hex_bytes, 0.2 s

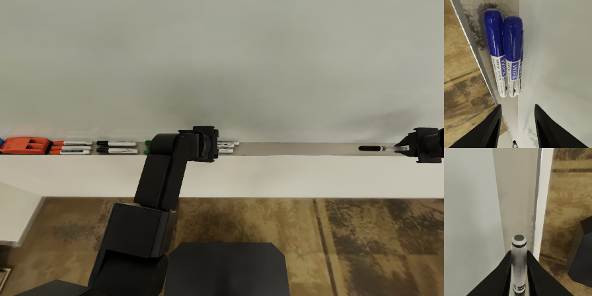R 587 566 321, -7 91 40, -2 40 -92, 17. L -19 548 331, 40 77 50, 0 -55 84, 39. Base. Camera 622, 0 87 50, 100 0 0

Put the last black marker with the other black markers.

6917B67F78418037F0F758008008008008008009F6800800800
